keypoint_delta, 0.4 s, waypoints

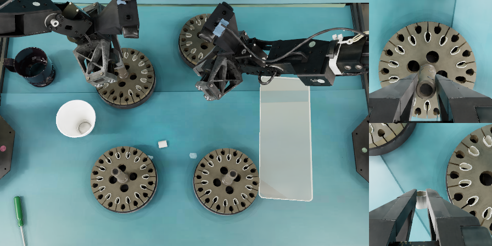R 40 719 330, -62 74 26, 51 13 85, 8. L -125 685 333, 40 91 7, 15 1 -99, 16. Camera 797, 1 96 28, 100 -1 0

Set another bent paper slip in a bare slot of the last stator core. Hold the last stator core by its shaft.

R448503487472469495457466486 L500500500497500517502500486
